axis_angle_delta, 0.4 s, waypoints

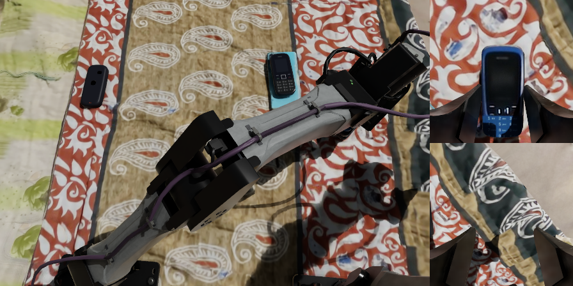R 296 -456 165, 40 -27 -88, -55 -83 1, 74. L 386 -261 50, 54 -46 -71, -64 -76 1, 53. Camera 57 -2 646, 35 6 -94, 8 -100 -4

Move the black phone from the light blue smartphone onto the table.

right position: 0.0 0.0 0.0; gripper: 7.4
left position: -0.1 0.3 -1.1; rotation: 0.89 0.01 0.45 1.1; gripper: 7.9
